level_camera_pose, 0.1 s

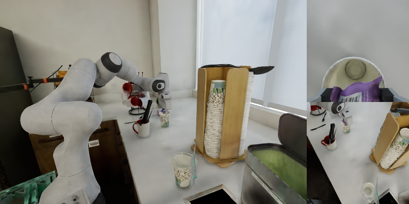R 64 387 1097, 0 100 -1, 26 -1 -96, 52. Camera 519, -2 27 96, 100 6 0
R516597524500600499526499404052

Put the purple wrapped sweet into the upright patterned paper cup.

R516598525500600500526500404050
